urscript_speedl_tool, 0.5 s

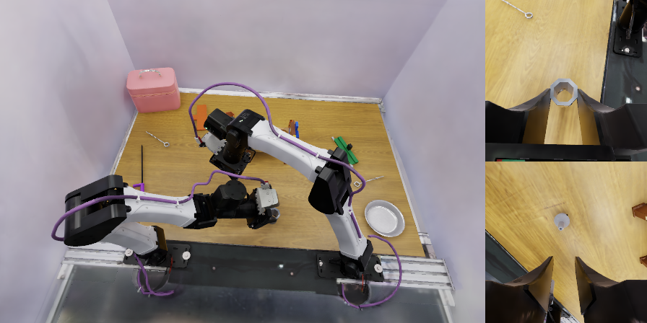R -11 716 411, -22 97 7, 48 4 88, 32. L 105 738 289, 92 35 15, 16 0 -99, 37. Camera 843, 1 84 54, 100 -2 0

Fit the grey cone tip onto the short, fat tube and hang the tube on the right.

speedl(in_tool([0.000, -0.014, 0.042, -0.01, -0.03, -0.01]), a=5) # right
rq_move(163) # right
speedl(in_tool([0.000, -0.001, 0.000, 0.00, 0.00, 0.00]), a=5) # left
rq_move(255) # left
